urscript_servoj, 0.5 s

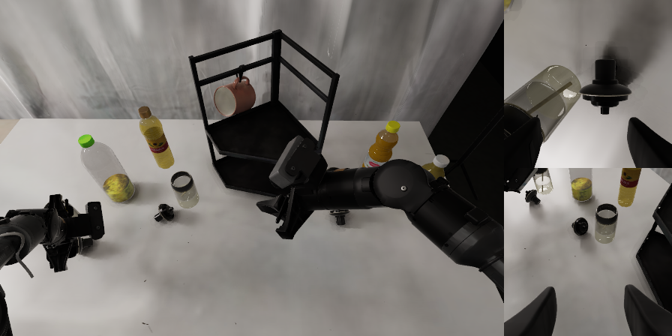R joints 33 79 -69 42 45 -56, 280 -8 288, 31 72 -61, 92 -40 0, 52. L joints 25 87 -41 20 23 81, 276 472 95, 32 36 -88, -87 -24 -42, 68. Camera 2 1 717, 62 5 -79, 5 -100 -3
servoj([0.5844, 1.3808, -1.2010, 0.7370, 0.7797, -0.9778]) # right
rq_move(122) # right
servoj([0.4378, 1.5132, -0.7093, 0.3512, 0.3935, 1.4098]) # left
rq_move(82) # left

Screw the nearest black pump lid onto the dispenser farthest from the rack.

rq_move(119) # right
servoj([0.4395, 1.5453, -0.6868, 0.3928, 0.3646, 1.3660]) # left
